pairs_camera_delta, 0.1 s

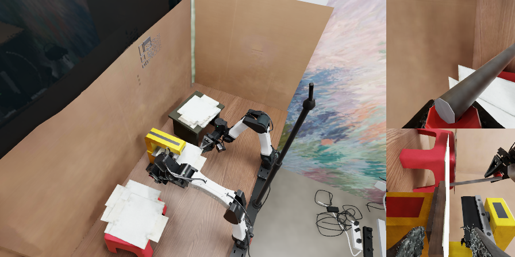R 48 124 1402, -65 60 -47, 1 -61 -79, 40. L -200 210 1143, -68 11 72, 57 70 43, 29. Camera 1367, 0 -61 -79

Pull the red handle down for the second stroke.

R: position x=+1 y=-1 z=+1 rotation rx=-0.1 ry=+0.2 rz=-0.3 grip=+14 | L: position x=+0 y=+0 z=+0 grip=-1
